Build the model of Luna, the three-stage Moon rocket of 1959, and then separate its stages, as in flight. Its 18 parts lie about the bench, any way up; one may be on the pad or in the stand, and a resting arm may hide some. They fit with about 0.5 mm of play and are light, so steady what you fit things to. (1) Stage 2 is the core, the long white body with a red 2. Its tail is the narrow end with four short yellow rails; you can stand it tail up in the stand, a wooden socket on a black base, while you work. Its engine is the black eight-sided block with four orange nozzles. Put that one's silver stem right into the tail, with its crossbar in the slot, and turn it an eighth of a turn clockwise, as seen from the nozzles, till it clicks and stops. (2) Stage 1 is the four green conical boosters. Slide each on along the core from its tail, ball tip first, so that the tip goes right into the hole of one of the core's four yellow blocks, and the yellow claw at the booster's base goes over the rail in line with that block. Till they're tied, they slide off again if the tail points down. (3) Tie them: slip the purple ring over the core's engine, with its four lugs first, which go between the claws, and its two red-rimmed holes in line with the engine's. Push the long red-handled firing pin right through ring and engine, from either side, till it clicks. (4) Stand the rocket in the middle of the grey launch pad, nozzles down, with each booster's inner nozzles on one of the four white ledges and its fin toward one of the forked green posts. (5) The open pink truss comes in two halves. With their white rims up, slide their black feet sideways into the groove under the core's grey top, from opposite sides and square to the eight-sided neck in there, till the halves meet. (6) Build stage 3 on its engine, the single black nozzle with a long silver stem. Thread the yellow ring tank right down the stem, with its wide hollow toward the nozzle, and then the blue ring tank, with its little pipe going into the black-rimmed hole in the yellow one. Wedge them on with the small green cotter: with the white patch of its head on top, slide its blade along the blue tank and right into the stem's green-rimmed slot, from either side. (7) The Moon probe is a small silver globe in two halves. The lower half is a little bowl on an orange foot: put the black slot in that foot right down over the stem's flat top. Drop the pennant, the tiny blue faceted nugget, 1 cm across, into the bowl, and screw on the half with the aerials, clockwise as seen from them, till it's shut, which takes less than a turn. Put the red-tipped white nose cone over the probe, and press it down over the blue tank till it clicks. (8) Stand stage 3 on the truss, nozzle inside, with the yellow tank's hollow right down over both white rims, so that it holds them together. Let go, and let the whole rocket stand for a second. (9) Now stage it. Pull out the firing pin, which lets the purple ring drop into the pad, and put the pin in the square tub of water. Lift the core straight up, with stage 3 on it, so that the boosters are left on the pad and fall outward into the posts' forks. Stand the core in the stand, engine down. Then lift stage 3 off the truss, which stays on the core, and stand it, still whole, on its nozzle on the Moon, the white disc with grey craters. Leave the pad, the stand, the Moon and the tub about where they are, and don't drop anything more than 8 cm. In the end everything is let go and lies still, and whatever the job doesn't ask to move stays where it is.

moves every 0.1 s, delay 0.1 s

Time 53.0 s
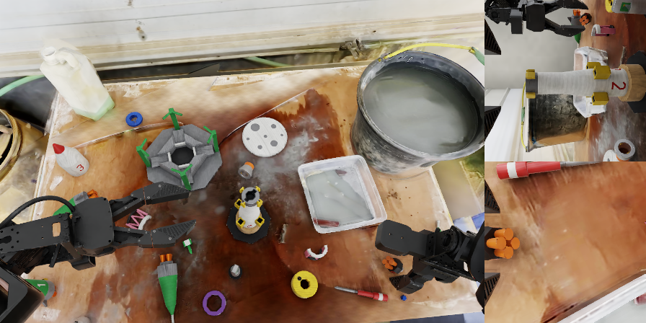C564 R585688276498600501533500594058e633589220 L477635293593522528471499596050e379626198

R500504500
R500503500
R500502500500500500460
R499501501500500500460
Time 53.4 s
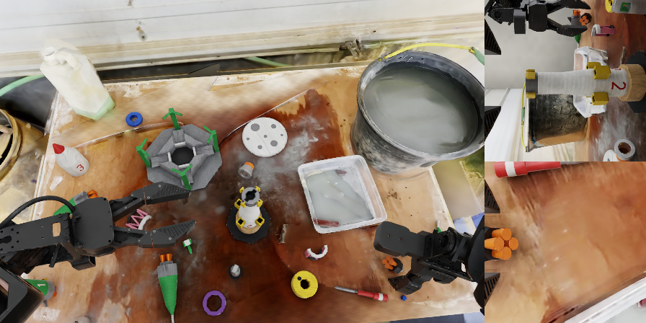C564 R585690276498600501533500594054e633589221 L477635293593522528471499596050e379626198

R499500501500500500460
R500500501500500500470
R501500500500500500470
R501500500500500500470
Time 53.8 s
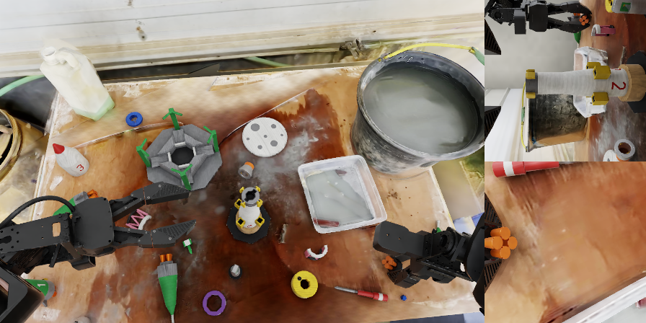C564 R585690276498600501533500594032e633589221 L477635293593522528471499596050e379626198

hold
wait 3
R500487500 L504501500500507500510
R500475501 L508502500499514501510
R499473509 L508502504499516502508
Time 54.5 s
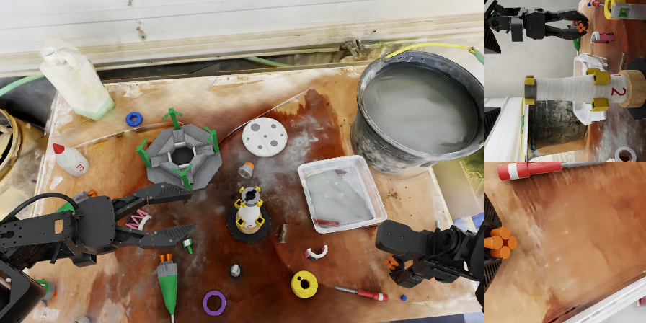C564 R585687276498600500533501594032e633589220 L478636292595523521478500598055e379626202

R499475515 L510501505500516502500
R499476521 L511502507501516501500
R498476524 L513502508500517500500
R499477525 L515503510500517500500
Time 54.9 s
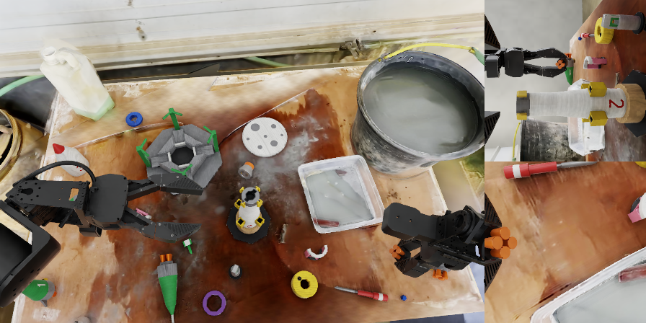C564 R584677281497600500533501594032e633587223 L482637293597526497503501600060e380627218

R499477525 L516503512500516501500
R492478520502500502490 L518504515500516500500
R485480515503501505490 L519505517500517500500
R475483507504502510490 L521508521500515499500e529495547
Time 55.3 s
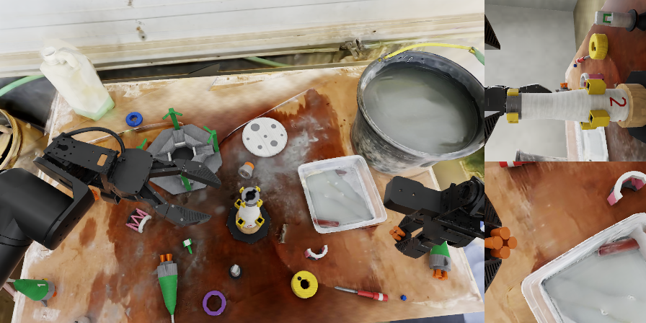C564 R582669288495600500533501594032e632585228 L488640298593527474527501596060e390631236

R468486501505502513490 L522510524501514499500e529490546
R473489499505501511490 L516510520501511500500
R473489498505501511490 L509504511500505500500
R482494498503501507490 L502500504
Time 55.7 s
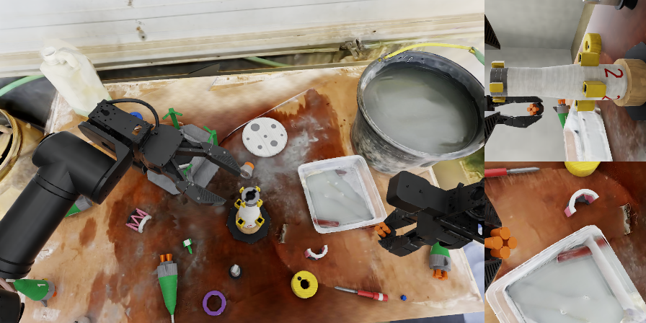C564 R570664288479598506535502594032e632587224 L495644306587526458543500590060e400629252

R494497500 Le495493502
Le495493502
hold
hold
